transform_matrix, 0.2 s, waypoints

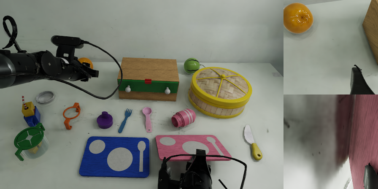R 258 -135 59, 87 -26 -41, 43 0 90, 6. L 510 196 168, 77 -18 -61, -22 -97 0, 29. Camera 12 19 520, 74 -1 -67, -1 -100 1
right matrix: 0.237 0.427 0.872 0.258 0.965 -0.002 -0.261 -0.135 -0.110 0.904 -0.413 0.059; gripper: 0.006
left matrix: 0.597 -0.224 0.771 0.510 -0.134 -0.975 -0.180 0.196 0.791 0.004 -0.611 0.168; gripper: 0.029

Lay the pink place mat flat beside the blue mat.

right matrix: 0.242 0.433 0.869 0.259 0.964 -0.006 -0.265 -0.135 -0.110 0.902 -0.418 0.059; gripper: 0.000
left matrix: 0.595 -0.235 0.768 0.508 -0.143 -0.972 -0.187 0.191 0.791 0.001 -0.612 0.166; gripper: 0.034
